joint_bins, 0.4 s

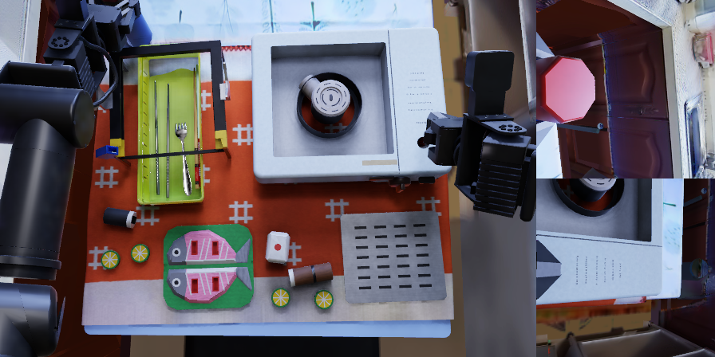R joints -8 -35 11 -112 -83 66 -54, 451 -237 154, 54 3 -84, 4 -100 0, 0. L joints -29 17 -14 -61 17 24 -3, 682 293 137, 87 -8 -48, -10 -99 -3, 53. Camera 230 11 843, 19 2 -98, 1 -100 -2

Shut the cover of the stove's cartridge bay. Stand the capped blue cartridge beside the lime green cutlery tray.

128 128 128 128 128 128 128 0 128 128 128 129 128 127 128 181
